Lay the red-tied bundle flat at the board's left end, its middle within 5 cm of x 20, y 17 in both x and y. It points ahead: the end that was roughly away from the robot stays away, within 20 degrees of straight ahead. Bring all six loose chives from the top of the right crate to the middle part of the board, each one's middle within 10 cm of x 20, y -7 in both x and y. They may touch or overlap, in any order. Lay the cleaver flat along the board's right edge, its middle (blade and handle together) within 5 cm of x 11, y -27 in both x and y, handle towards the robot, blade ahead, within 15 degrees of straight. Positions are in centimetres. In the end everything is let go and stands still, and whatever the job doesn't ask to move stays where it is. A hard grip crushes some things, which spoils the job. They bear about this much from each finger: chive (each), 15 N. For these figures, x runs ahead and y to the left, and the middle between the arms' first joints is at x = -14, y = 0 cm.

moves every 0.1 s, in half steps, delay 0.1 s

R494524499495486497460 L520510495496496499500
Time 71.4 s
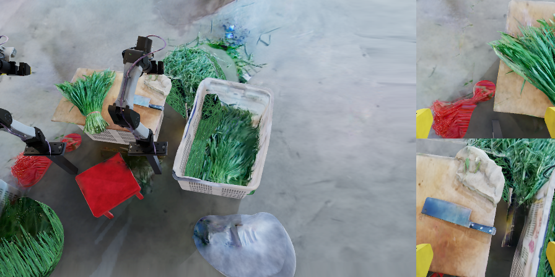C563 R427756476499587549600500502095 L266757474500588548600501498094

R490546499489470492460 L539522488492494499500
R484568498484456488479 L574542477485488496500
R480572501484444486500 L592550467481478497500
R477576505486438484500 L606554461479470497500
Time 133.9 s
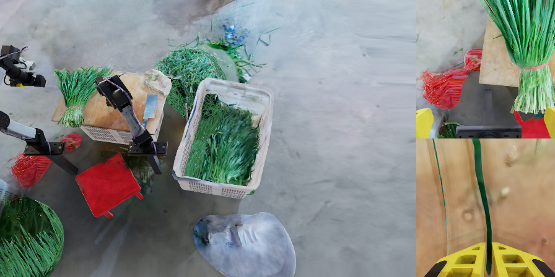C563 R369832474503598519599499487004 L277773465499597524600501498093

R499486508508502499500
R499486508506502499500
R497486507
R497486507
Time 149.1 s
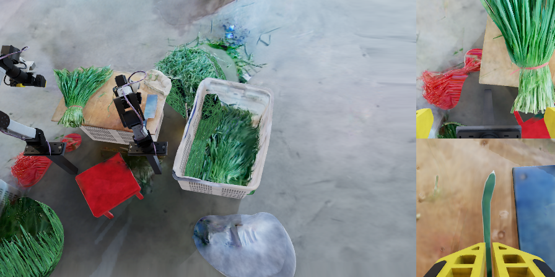C563 R393820477505589545600499491005 L277773465499597524600501498093

R425520541518518499500
R446522534518516499500
R464510533520514501500
R470504533520510501500
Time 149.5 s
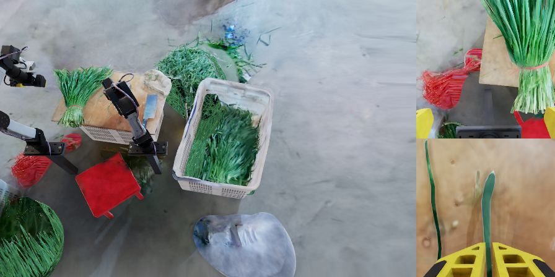C563 R381829479508589544599497487005 L277773465499597524600501498093

R476496532518508501500
R479496525516506500500
R485488522514504498500
R489480520514502498500
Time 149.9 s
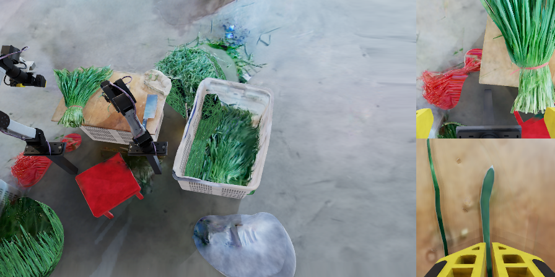C563 R378832481509588547599498484004 L277773465499597524600501498093

R489480520512500500500
R489480520512500500500
R489480520512500500500
R490480518510500501500
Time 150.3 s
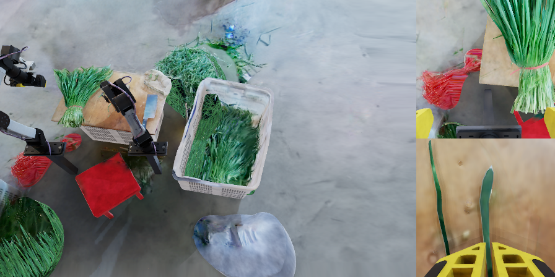C563 R378832481509587548599498483004 L277773465499597524600501498093

R494482515510500499500
R497484510508502497500
R501488506
R503492504
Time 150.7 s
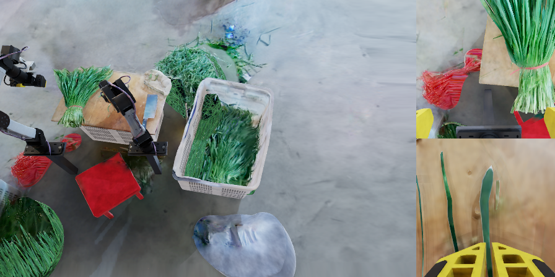C563 R376831483509585551599499484004 L277773465499597524600501498093

R504496501
R504498497
R504500497
R504500497
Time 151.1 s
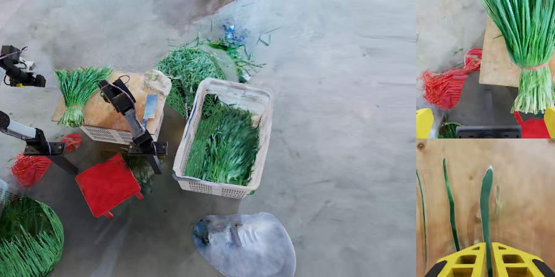C563 R376830484510585552599499483004 L277773465499597524600501498093

R504500497
hold
hold
hold
hold
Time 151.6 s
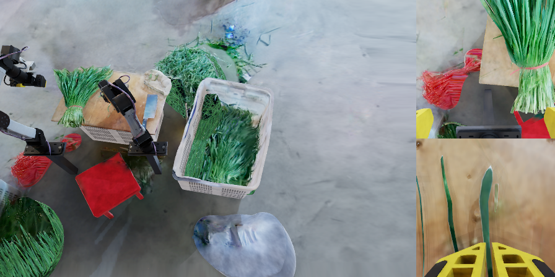C563 R377830483511585552599498483004 L277773465499597524600501498093

hold
R498498500500498502529
R498498500500498502529
R498498498500498502516
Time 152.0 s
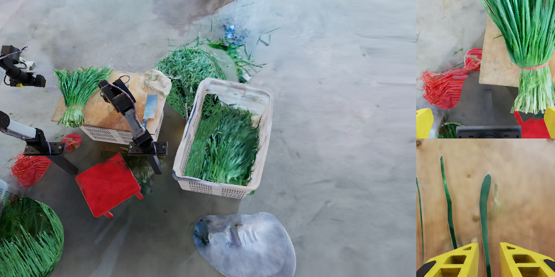C563 R377830483511585552599498483024 L277773465499597524600501498093

hold
hold
hold
R504476497496498501500
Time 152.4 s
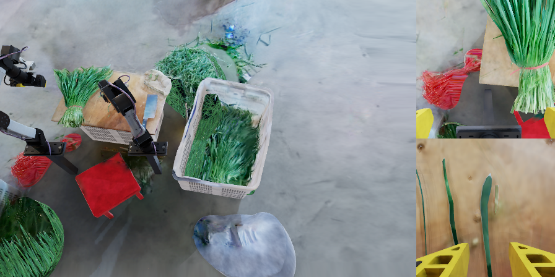C563 R376830483510585552599499483033 L277773465499597524600501498093

R510448497494498501500
R549424487488498502500
R584412480484498502500
R630446459480498499500
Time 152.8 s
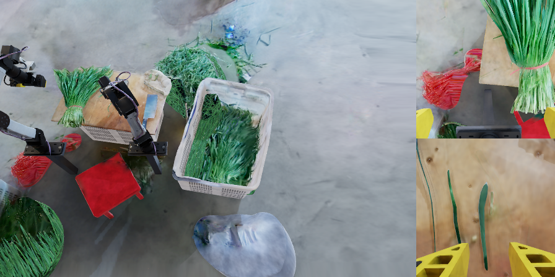C563 R380821484508585552598502482033 L277773465499597524600501498093

R647484441473494496500
R655518425469490494500
R652534418465484495500
R647528425469482498500
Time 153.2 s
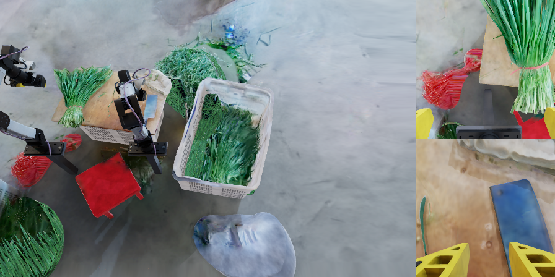C563 R405813478510588546597502475033 L277773465499597524600501498093

R639520430472478502500
R634518433474476504500
R628520433475472506500
R625518438475470508500
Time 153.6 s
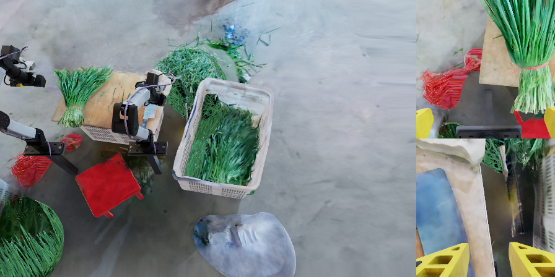C563 R434815468512593536596499471033 L277773465499597524600501498093

R626514446477470507500
R628516451481470509500
R628522447483472508500
R623534440483474510500
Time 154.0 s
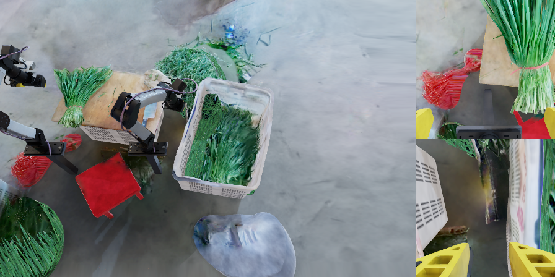C563 R459817458509596525596498473033 L277773465499597524600501498093

R620542436483474510500
R618554433485476510500
R615562431485478510500
R611572426485480508500
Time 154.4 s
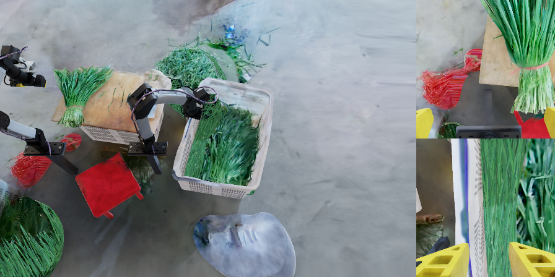C563 R482823447506598517597499476033 L277773465499597524600501498093

R608580422485482508500
R608588418485484506500
R607594416483486506500
R603598415483486506500
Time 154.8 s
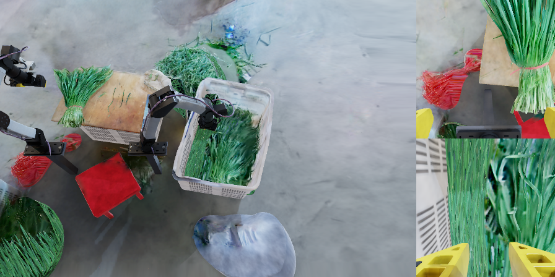C563 R501834434503599510598499479033 L277773465499597524600501498093

R601602413483488506500
R578608426485488506500
R558614441487490508500
R525610464491490509500
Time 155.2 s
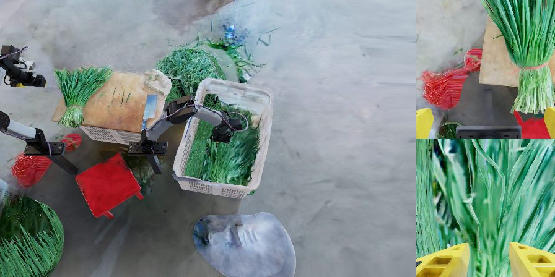C563 R519848420503600502598498481033 L277773465499597524600501498093

R509604480495492509500
R497588492497494508500
R495576497499494506500
R494564501501496506500
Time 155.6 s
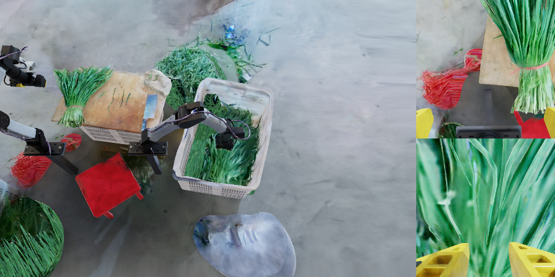C563 R522862417501600499599499483033 L277773465499597524600501498093

R490558499501496506500
R488552500501498506500
R486548500501498508500
R484546500499498508500
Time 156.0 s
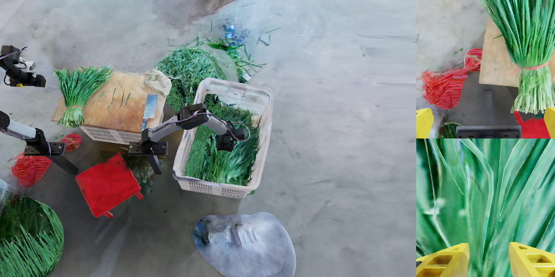C563 R524866417503600499599497484033 L277773465499597524600501498093

R480544501499498510500
R480538501499498510500
R480532499499498510500
R482530499501498510500
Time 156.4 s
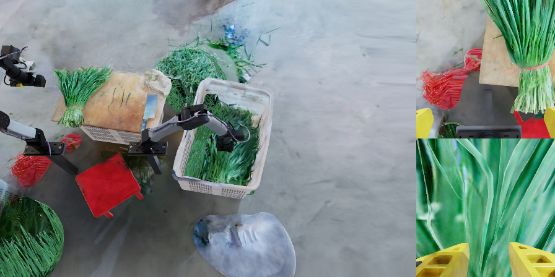C563 R524869417503600499599497484033 L277773465499597524600501498093

R482528499501498510500
R480526501501498510500
R482516503501498508500
R490506501
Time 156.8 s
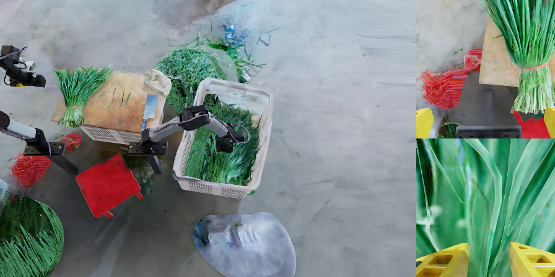C563 R522872417500600499599499484033 L277773465499597524600501498093

R494500501
R494498503
R494500503
R496500503
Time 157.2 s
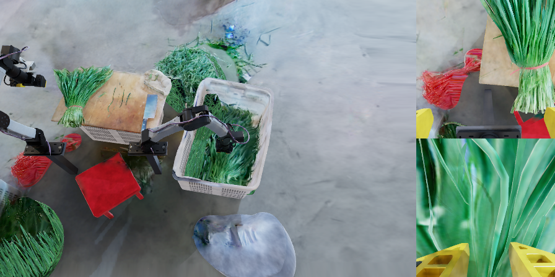C563 R522872417499600499599501485033 L277773465499597524600501498093

hold
hold
hold
hold
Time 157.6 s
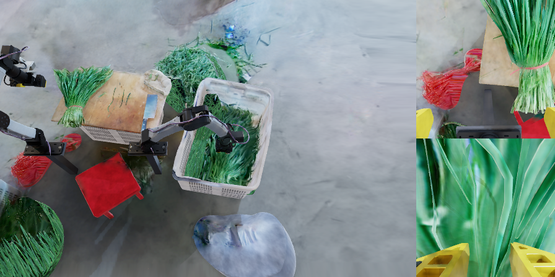C563 R521872417498600500599501485033 L277773465499597524600501498093

R502504500500500500490
R502510500500500500490
R502510500500500500480
R500510498500500500485
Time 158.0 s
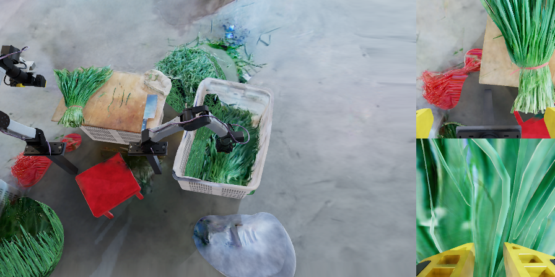C563 R522873417499600500599501485020 L277773465499597524600501498093

R500506500500500498493
hold
hold
hold
hold
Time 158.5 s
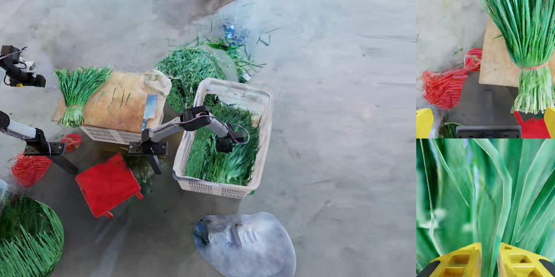C563 R521873417498600500599502485012 L277773465499597524600501498093

hold
hold
hold
R500478498
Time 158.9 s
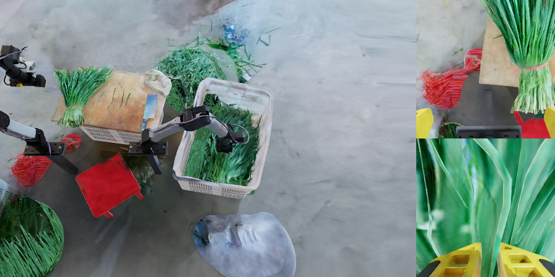C563 R522874417499600500599501485012 L277773465499597524600501498093

R498456498
R498416498
R500378500
R502346500
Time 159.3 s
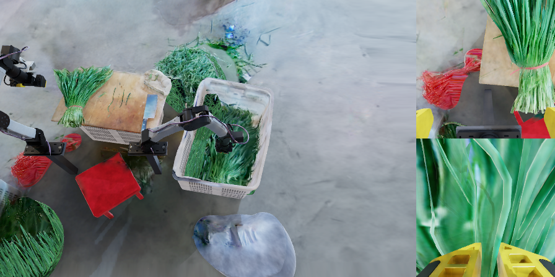C563 R521871417499600500599501485012 L277773465499597524600501498093

R504334499
R500336500
R498340500
R494354501
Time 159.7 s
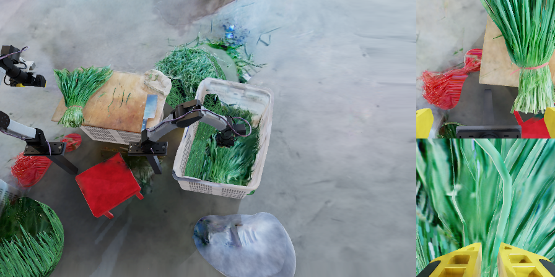C563 R523851417500600500599500485012 L277773465499597524600501498093

R492364499
R490402497
R488432498
R488456498
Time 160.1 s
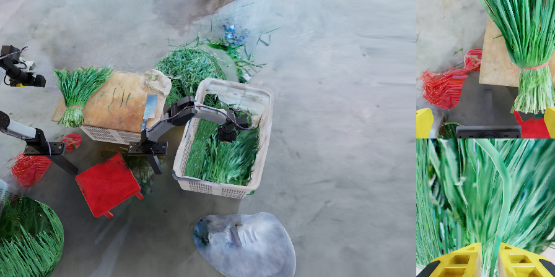C563 R523837417500600500599500485012 L277773465499597524600501498093

R492462499
R498462500
R500462500
R504464501
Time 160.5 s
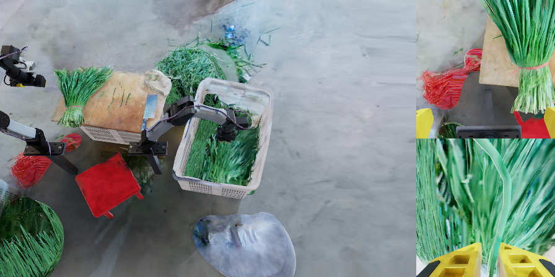C563 R521836417497600499599503485012 L277773465499597524600501498093

R508470501
R506482501
R502496500
R498504500
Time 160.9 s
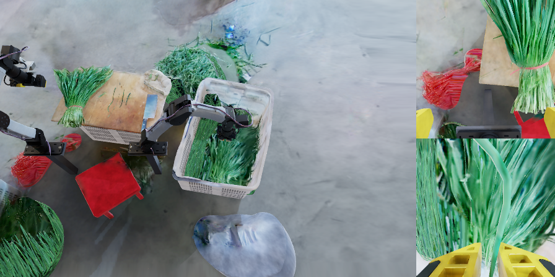C563 R522831417500600500599500485012 L277773465499597524600501498093

R500506500
R500506500
R500504500
R500504500
R500504500
R500504500
R500504500
R500504500
R500504500
R500504500
R500504500
R500504500
R500504500
R500504500
R480494513502498500500
R459482524504496499500
R422460545506494499500
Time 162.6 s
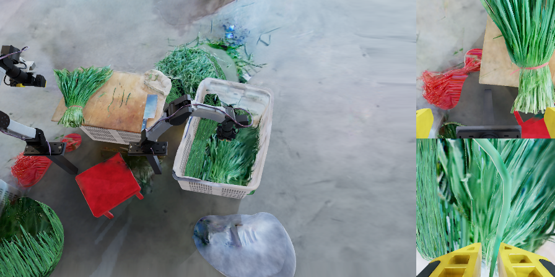C563 R521831417498600499599502485012 L277773465499597524600501498093

R401432569509490495500
R387414585515488490500
R381414588517488490500
R370428579517490492500
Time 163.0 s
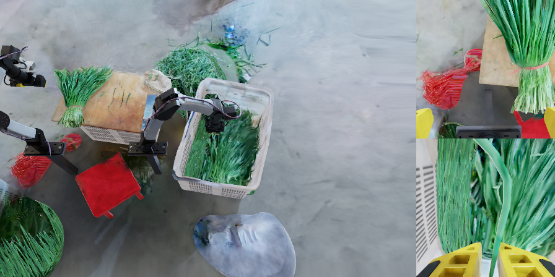C563 R504823426499600502600502492012 L277773465499597524600501498093

R363442572516490496500
R351454564514492498500
R349460558514494498500
R339470545510500503500
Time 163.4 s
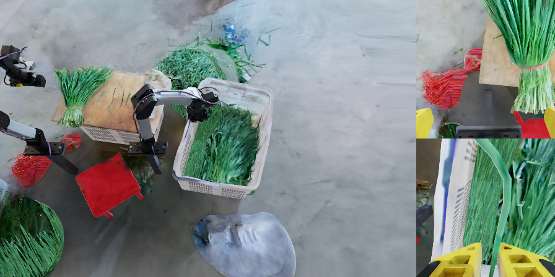C563 R482813438503600509600497501012 L277773465499597524600501498093

R333478536507504503500
R332488524503508506500
R331498516501510506500
R335506503499512506500
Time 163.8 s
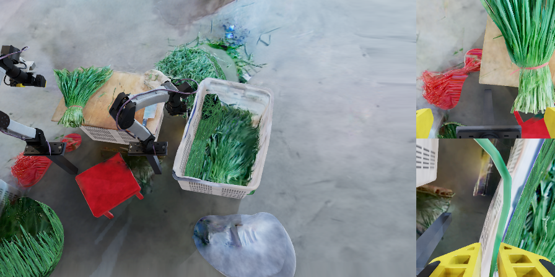C563 R456808445503599514600496507012 L277773465499597524600501498093

R340512494499516504500
R353514491496520503500
R367514489496522501500
R380514491496526501500
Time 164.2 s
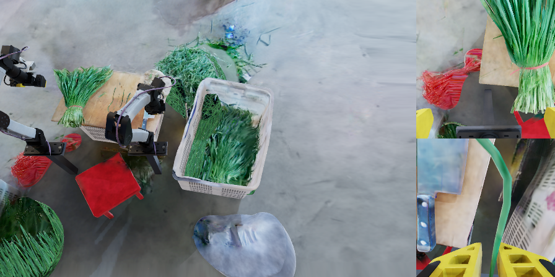C563 R428809447500599515599498513012 L277773465499597524600501498093

R386516494498528498500
R385514498500528498500
R383514500501528496500
R372514508503528495500
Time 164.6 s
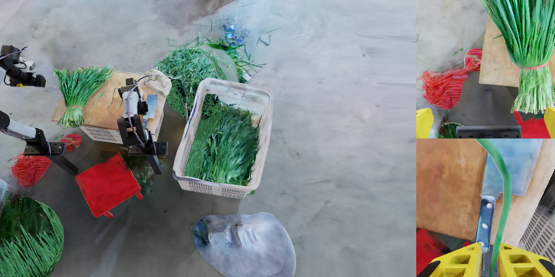C563 R405811444500599511599499515012 L277773465499597524600501498093

R360506522510528499500
R345502534516528502500
R340506537519526503500
R351528533519524503500
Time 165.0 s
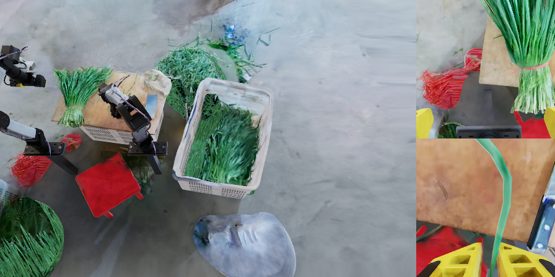C563 R382814443504600507599495514011 L277773465499597524600501498093

R367546531517522506500
R401556528515518504500
R423554527515514506500
R443544526515510506500
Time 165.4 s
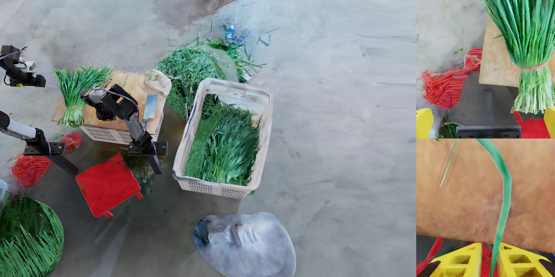C563 R364823444506599509599493508011 L277773465499597524600501498093

R455536525515508506500
R465526523513506506500
R473522520513504504500
R478514517511502505500
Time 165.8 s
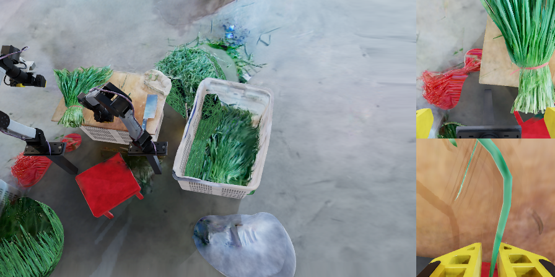C563 R358829446505599511600494504011 L277773465499597524600501498093

R486508514510500503500
R490504512508500501500
R493504509508500499500
R495504509506500499500
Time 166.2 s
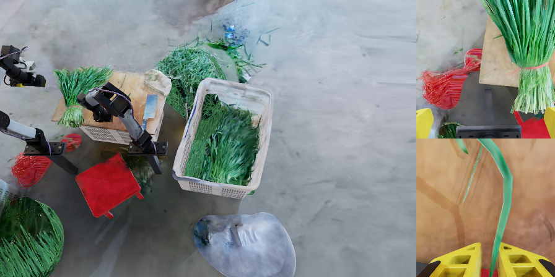C563 R356830447503599512600496504011 L277773465499597524600501498093

R497504508506500499500
R497502508506500499500
R499500506
hold
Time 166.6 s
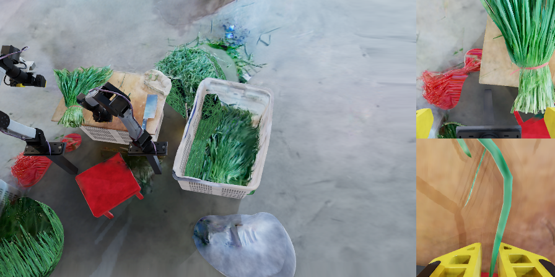C563 R356830447503599514600496504011 L277773465499597524600501498093

hold
hold
hold
hold
